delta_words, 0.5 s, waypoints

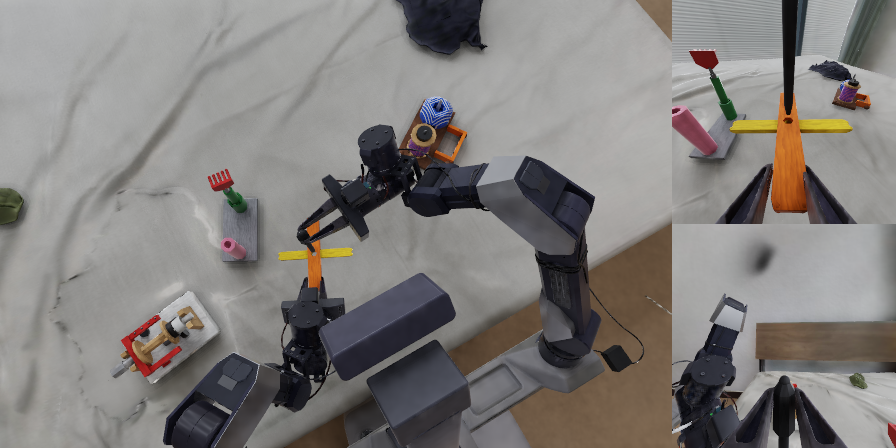R -47 733 146, -84 5 -55, -54 3 84, 19. L -43 913 78, 0 64 77, 100 -6 5, 26. Camera 1070, 0 98 21, 100 0 0

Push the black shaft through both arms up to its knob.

R right 1 down 23 tipright 1 close 19 L right 0 close 26
